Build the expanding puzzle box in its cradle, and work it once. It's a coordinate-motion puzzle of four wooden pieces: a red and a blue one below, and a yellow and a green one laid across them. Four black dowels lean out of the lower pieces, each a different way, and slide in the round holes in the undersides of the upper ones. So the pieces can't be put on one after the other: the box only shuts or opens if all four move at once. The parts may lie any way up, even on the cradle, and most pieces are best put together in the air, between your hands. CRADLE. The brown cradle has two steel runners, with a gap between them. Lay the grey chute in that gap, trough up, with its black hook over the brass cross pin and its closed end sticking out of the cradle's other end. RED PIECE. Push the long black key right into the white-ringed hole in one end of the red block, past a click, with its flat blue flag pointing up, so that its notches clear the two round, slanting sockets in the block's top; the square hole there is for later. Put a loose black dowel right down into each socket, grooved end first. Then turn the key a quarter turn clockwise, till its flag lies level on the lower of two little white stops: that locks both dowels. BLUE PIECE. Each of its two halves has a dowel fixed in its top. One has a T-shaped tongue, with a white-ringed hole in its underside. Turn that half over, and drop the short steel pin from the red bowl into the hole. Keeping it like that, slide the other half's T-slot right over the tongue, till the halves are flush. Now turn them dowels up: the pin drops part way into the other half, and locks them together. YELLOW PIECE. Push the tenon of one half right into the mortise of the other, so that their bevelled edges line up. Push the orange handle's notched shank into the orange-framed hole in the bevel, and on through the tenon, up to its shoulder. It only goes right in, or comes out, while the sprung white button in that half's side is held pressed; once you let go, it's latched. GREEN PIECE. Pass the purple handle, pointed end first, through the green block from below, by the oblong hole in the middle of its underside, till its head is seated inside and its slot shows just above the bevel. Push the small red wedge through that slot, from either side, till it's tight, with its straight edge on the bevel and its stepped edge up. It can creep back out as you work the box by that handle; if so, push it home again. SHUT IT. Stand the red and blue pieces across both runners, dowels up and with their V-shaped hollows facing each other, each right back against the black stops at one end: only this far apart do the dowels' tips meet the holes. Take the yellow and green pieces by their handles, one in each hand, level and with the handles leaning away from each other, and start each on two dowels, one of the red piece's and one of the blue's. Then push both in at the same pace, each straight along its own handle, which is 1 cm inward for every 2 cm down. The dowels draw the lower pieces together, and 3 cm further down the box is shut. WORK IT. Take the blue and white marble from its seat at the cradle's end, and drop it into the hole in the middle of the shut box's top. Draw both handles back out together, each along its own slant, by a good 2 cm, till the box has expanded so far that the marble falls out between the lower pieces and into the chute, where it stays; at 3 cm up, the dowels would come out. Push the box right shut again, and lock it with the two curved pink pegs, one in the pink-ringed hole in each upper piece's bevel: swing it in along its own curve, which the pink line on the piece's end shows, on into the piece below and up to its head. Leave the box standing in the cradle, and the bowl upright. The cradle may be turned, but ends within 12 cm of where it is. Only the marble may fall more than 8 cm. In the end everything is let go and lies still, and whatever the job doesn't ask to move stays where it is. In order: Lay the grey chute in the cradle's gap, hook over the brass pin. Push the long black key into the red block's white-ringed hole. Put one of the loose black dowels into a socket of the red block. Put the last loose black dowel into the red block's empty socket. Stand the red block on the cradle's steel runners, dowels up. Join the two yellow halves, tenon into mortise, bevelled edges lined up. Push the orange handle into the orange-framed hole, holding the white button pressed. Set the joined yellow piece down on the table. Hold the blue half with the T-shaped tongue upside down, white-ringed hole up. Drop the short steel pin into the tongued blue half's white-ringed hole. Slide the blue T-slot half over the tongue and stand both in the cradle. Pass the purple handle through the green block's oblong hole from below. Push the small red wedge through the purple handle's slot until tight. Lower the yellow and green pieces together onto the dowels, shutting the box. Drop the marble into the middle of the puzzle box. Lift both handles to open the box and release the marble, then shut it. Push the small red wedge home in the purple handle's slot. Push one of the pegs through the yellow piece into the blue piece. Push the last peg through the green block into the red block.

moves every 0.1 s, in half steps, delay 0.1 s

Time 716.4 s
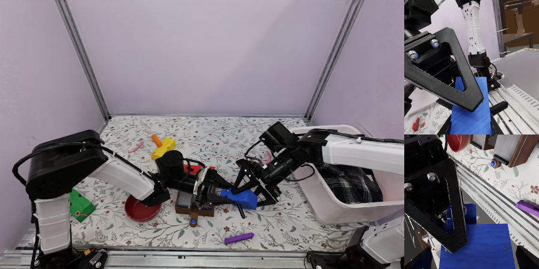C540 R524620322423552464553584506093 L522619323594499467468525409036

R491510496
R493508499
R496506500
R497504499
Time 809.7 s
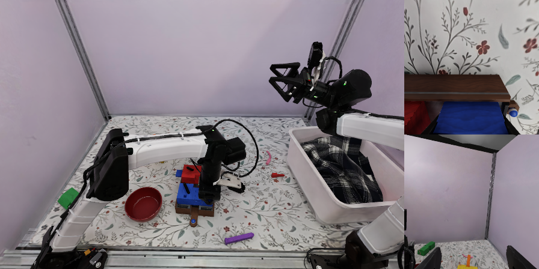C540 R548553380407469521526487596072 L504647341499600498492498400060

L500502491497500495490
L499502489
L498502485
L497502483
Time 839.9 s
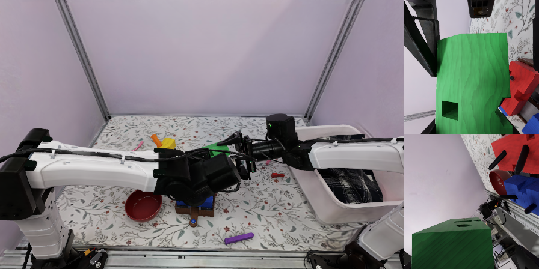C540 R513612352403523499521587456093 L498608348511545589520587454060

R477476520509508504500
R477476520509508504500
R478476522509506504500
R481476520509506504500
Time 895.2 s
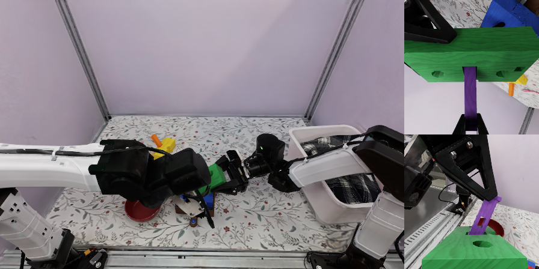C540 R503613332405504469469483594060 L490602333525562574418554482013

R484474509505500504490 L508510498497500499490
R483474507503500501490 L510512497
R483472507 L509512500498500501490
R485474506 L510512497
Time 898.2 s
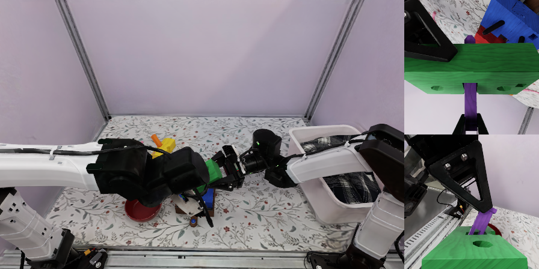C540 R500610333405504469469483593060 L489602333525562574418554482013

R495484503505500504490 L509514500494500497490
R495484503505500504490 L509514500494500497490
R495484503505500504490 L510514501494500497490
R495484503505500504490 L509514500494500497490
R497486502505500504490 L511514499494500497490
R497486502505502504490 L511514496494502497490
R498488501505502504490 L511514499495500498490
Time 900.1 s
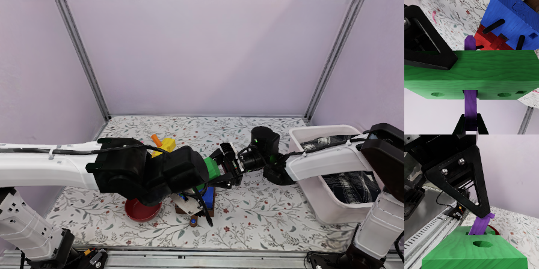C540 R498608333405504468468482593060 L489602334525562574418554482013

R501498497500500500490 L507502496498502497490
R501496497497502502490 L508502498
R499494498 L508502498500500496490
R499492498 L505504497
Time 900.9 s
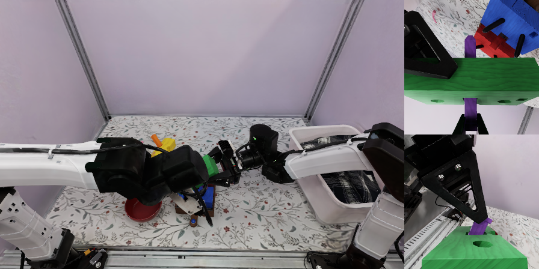C540 R497606334405504469469483593060 L489601334525562574418554482013

R496490497 L507504501
R497492499 L508504498
R501496497 L510504497
R501496497 L509502500
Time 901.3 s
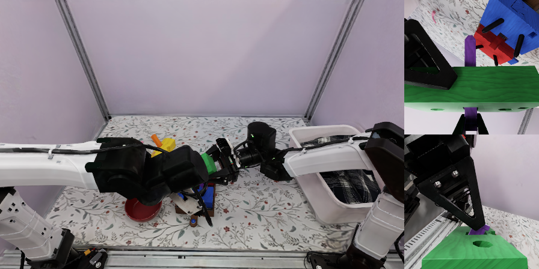C540 R496605334405505468468482593060 L489601334524563574418554482013

R503496496 L511502499
R503496498 L511502499
R503496498 L512502500
R503496498 L512502500
R503496498 L512502500
R503496498 L512502500
R503496498 L511502499
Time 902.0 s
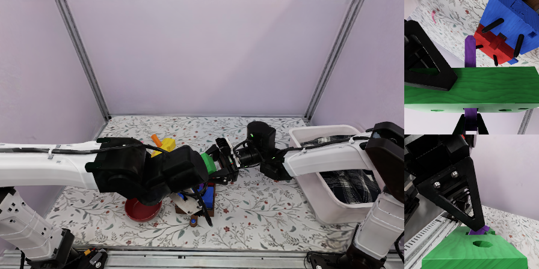C540 R496605334405505468468482593060 L489601334524563574418554482013

L509504500
L506506499
L506506499
L506508499
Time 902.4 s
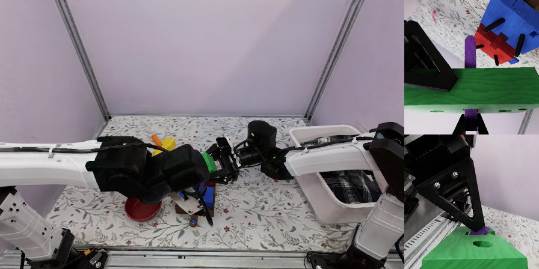C540 R496604334405505469469482593060 L489601334524563574418554482013

L506506499
L506508499
L506506499
L506508499
L506506499
L504508500
L504508500
L504508500
L504508500
L504506500
L504508500
L504506500
L504508500497500499514
L504506500497500499514
L506506499497500499513
R501504497 L506500503
R500504496 L506498503
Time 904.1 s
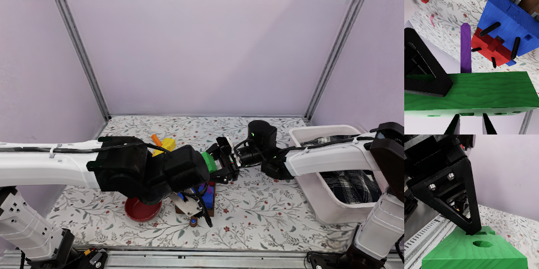C540 R496604334405505469469481593060 L489602333524565572417552481026

R501504497 L507498505
R500504496 L507498505
R500504496 L507498505
R500504496 L507498505
R500504496 L507498505
R500504496 L506498503
R501504497 L508498502
L508496502
L506496503
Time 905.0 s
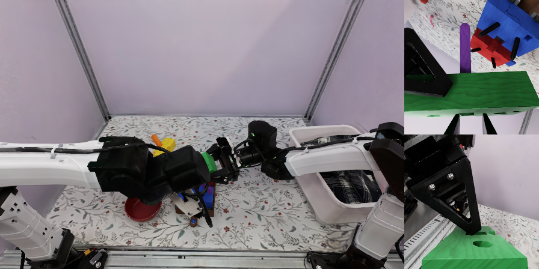C540 R496604334405505470469482593060 L489602333524565572416552481026

L506496503
L506494503
L505494502
L505496502
L507494501
L506494503
L506494503
L506494503
L505496502
L505494502
L506496503
L506496503
L506496503
L505496502
L505496502
L505496502
L505496502
L503492498
L502488492
L497478483
L493468472500500496500
L488454463499500489500
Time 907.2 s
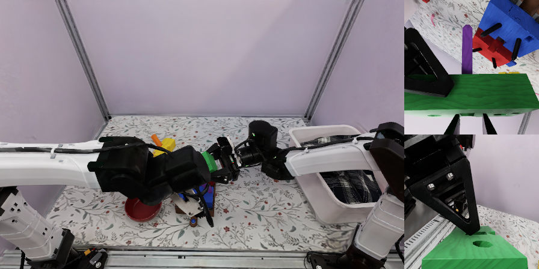C540 R496604335405504470470480593060 L490602332524565572417553481026

R500508500495500496490 L480444463496498484500
R501502506491502496490 L475434472492496473500
R501494511489504497490 L473422481490494462500
R500474521481510499490 L474410490487494452500
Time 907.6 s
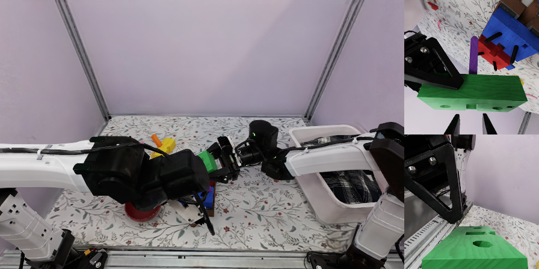C540 R496603335405504470470479593060 L490599327528566570419555480026

R499452528476514502490 L477406497485494444500
R502420540466522505490 L483404498485496440540
R503390551460528511490 L488404500484496438540
R509360552457528517490 L487406501485498437540
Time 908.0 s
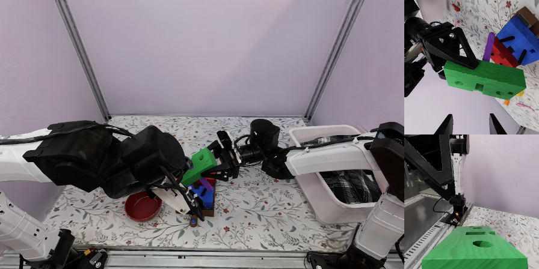C540 R496602336404502472472489595060 L487589325540564566433569474040

R514342549455528523490 L486408499484498438522
R521340538449520524490 L483408498485500437516
R527342528445516524490 L480408497485502437505
R532344516445508524490 L476410495486504439500
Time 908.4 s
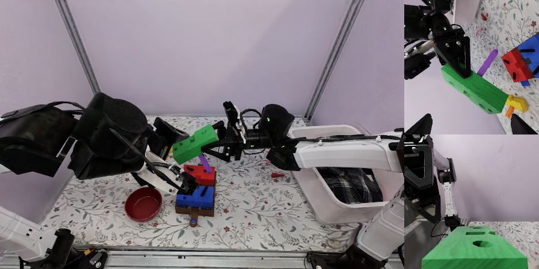C540 R498582343402489484483509598060 L485575325559554561457584467086

R537344509445502524490 L476406493488504438500
R538358502449498524490 L480412497490506437500
R537374500455496523490 L486420503489506435500
R529404502464498518490 L495438516492504436500
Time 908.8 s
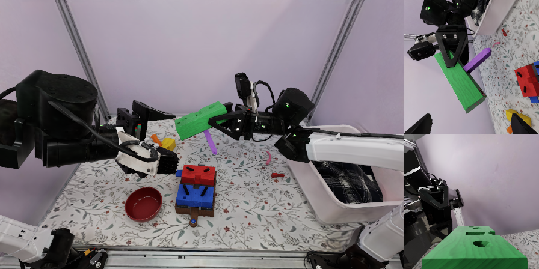C540 R502565343403478487481527594060 L481565324571541557477590463086

R524424505471500514490 L504448523493504435500
R517444509480504509490 L512462530497506433500
R513456511486506508490 L513468536501506433500
R509462511492508507490 L511462524505506444500
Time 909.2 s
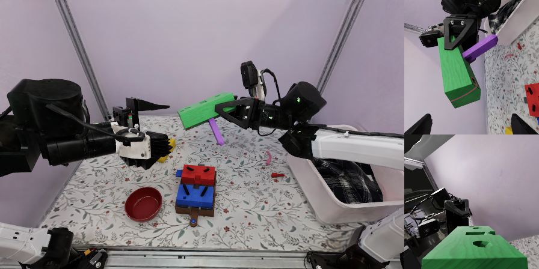C540 R505556342405471486475540588060 L481563330580524555502591458086

R507466512495508507490 L511450519507506448500
R508466514497510506490 L511442515509506454500
R507466512497510506490 L505454520508504457500
R507466512498510508490 L506464519507502467500
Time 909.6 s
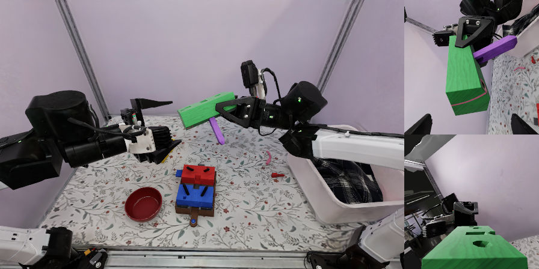C540 R505556342405471486475541588060 L483563334584509554518589459086

R508466514498510508490 L508472514506502474500
R508466514497510506490 L509472511506502478500
R508468514497510506490 L504478511504502482500
R508468514498510505490 L504482511504500486500
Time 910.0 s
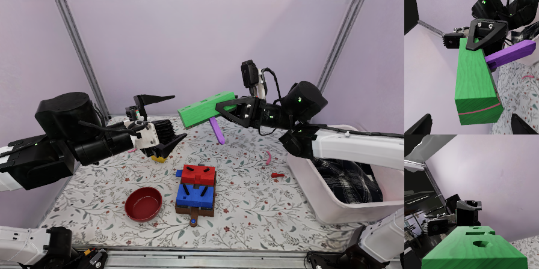C540 R505556342405471486474541587060 L485561337584501553525588460086

R508468514498510505490 L505484509503500489500
R508468514498510505490 L503486505503500489500
R505468513498510505490 L497484502503500489500
R507470512498510505490 L491480500503498489500
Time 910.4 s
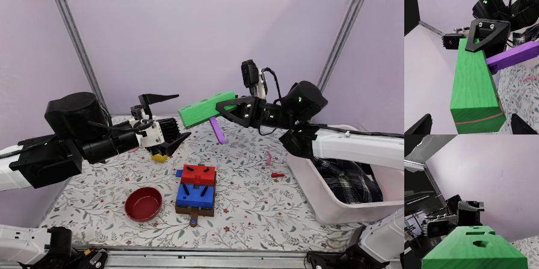C540 R505556342405471486474541587060 L487562338585499553526588460086

R505474513498510505490 L489482501501498490500
R504482511495508503490 L489484501502498492500
R502486512495508503490 L489484501502498492500
R502486512495508503490 L489484501502498492500
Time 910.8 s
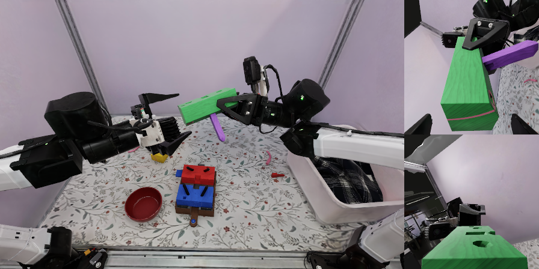C540 R506553342406469487475540588060 L488561338585498553527588460086

R502486512497508502490 L489484501502498492500
R502486512497508502490 L489484501502498492500
R502486512497508502490 L489484501502498492500
R502486512497506502490 L489484501502498492500
R502486512495506503490 L489486501502498492500
R502486512497506502490 L491490500502498495500
R501486511497506502490 L493492499
R503486510497508502490 L493496499
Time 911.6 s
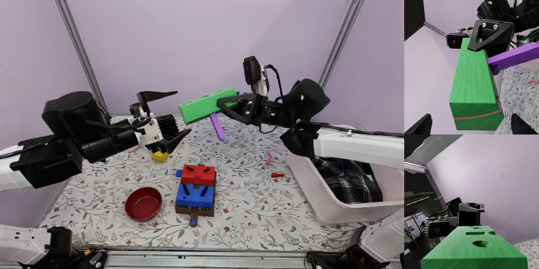C540 R506553342406469487475540588060 L487560338585496553529587461086

R503486510497506502490 L493498499
R501488511497506502490 L493496499
R501488511497506502490 L493496499
R501488511497506502490 L496498500
R501488511497506502490 L495498498
R501488511497506502490 L496498500
R501488511497506502490 L494498501
R502492508496506500490 L495498498
R501496506 L496498500
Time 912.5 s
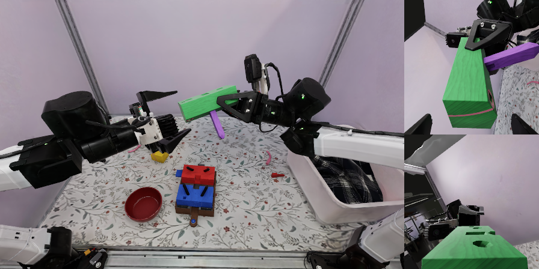C540 R506552343406468489476540589060 L487559338585496553529587461086

L495498498
L495498498
L495498498
R501502502 L495498498
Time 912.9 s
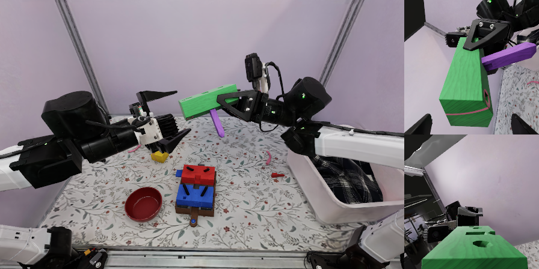C540 R506552343406468490477541588060 L487559338585496553529587461086

L495498498
L496498500
hold
hold
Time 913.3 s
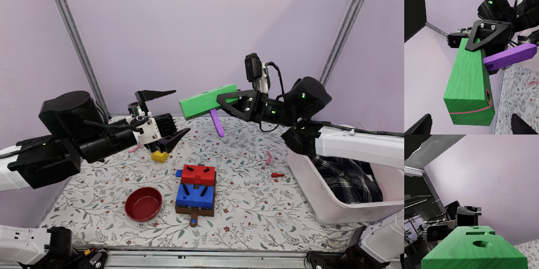C540 R506552343406468491477541588060 L487559338585495553530587461086

hold
hold
hold
L498500501
L500500500501500502500
L500500500
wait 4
L501498502
L506498503
L515498510502502503500
L524496514502504503500
L536494519502504503500
L541484516504506503500
L532472507505506497500
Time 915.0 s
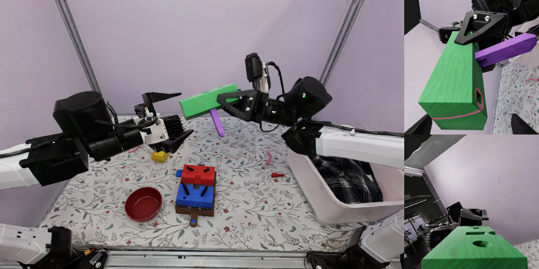C540 R506552343406468491478541588060 L489562341584499553527587460086

L524468507507506496500
L521466504506504494500
L522464506506504494500
L521466504506504494500
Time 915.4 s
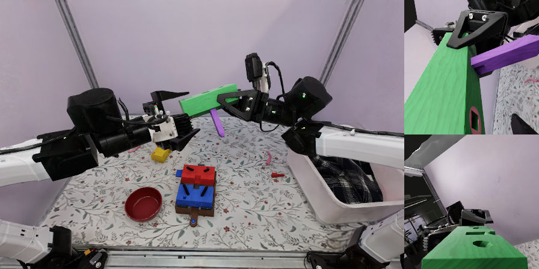C540 R506552343406468491478541588060 L493562343585500553525588459086

L521470504506504494500
L519470505505504493500
L519468505505504493500
L515468503505502493500
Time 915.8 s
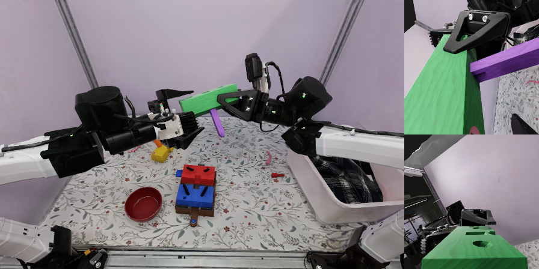C540 R506552343406468491478541588060 L495562344585500552525588459086

L513466502505502493500
L509466500505502493500
L508468498505502493500
L506470499506502494500
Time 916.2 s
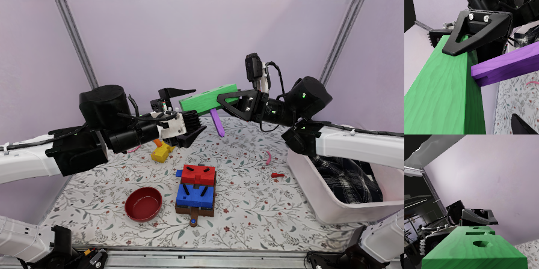C540 R506552343406468491478541588060 L496562345585500552525588459086

L506470499506502494500
L506472499506502494500
L506472499506502494500
L506472499506502494500
L506472499504502495500
L506474499504502495500
L505476497504502495500
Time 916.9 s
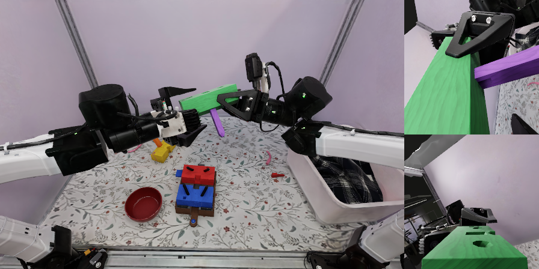C540 R506552343406468491478541588060 L497561345585499552526588460086

L503482498
L503482498
L503484498
L503484498
L505484497
L503484498
L503484498
L503484498
L503484498
L503484498
L503486498
L503490498
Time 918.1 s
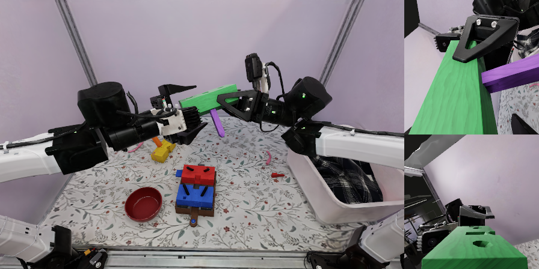C540 R506552343406468491478541588060 L497559345585497552527588461086

L502494499
hold
hold
L502498499500502500460
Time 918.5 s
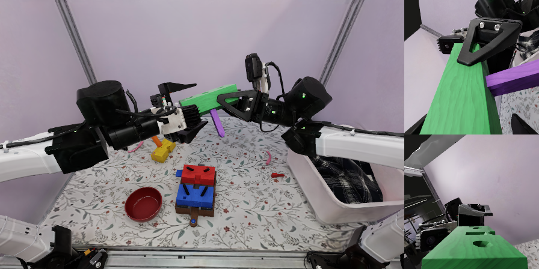C540 R506552343406468491478541588060 L497558345586496552527588461086

L502500499500502500460
L502500499500500500460
L500500500500500500460
L500500500500500500460
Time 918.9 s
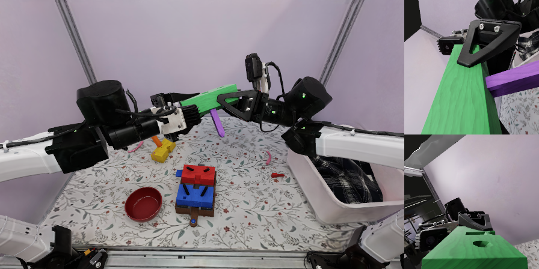C540 R506552343406468491478541588060 L497558344586496551527588461044

L500500500500500500460
L500500500500500500460
hold
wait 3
R500500500500500500515
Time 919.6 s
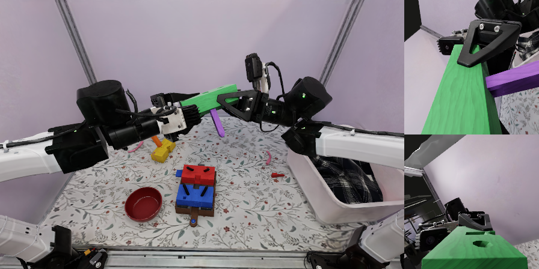C540 R506552343406468491478541588060 L497558344586496551527588461044

R500500500500500500515
R500500500500500500514
L498496501
R497504502 L496488497
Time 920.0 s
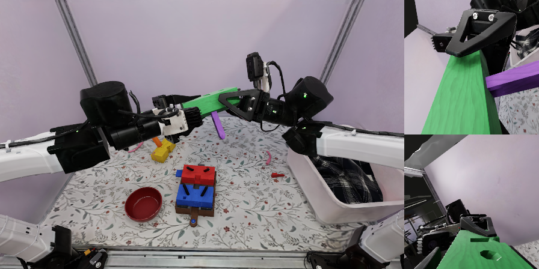C540 R506551343406467491478541588073 L498560345586499551525588460044

R497506502 L495486498
R497506502 L496486497
R497506502 L496486497
R497506502 L496486497
R497506502 L495486498
R497506502 L495486498
R497506502 L496486497
R497504502 L495486498
R497506502 L496486497
R497504502 L496486497
R497504502 L495486498
R497504502 L495486498
R497504502 L496486497
R497504502 L496488497
R497504502 L496486497
R497504502 L495486498
R497504502 L496486497
R498504501 L495486498
L495486498
L495486498
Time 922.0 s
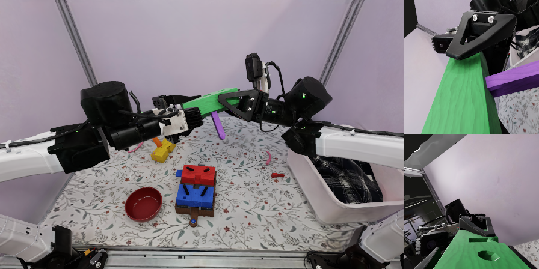C540 R506552344406468491478541588073 L498560345586499551525588460044

L496486497
L496486497
L496486497
L496486497
L496486497
L495488498
R506502499 L496488497
R512504500 L496488497
R528510501 L496488497
R541514500 L496488497
R560516496 L496488497
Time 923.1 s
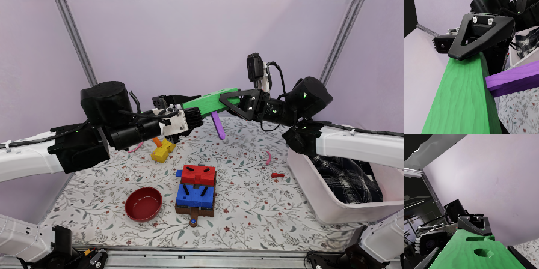C540 R507552345406468492478541588073 L498560345586499551525588460044

R572504490 L496488497
R570488493503498501500 L496488497
R559478499504500500500 L496488497
R533478514503506496500 L496492497
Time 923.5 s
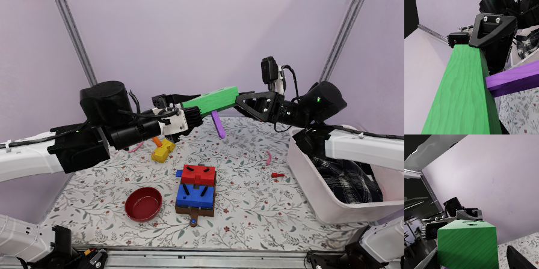C540 R516555347405468495481543588073 L498559345586498551526588461044

R515482531501512493500 L497496499
R497498552499520487500 L497496499
R487510571500528484500
R484524571497530483500
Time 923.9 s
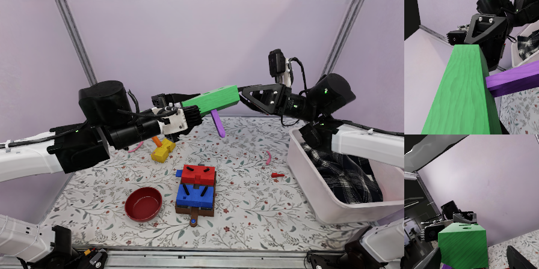C540 R520552352404471499486542590073 L498559345586497551526588461044

R481548584495534480460
R483560588495536475460
R484558587498536476472
R491562585501536472500
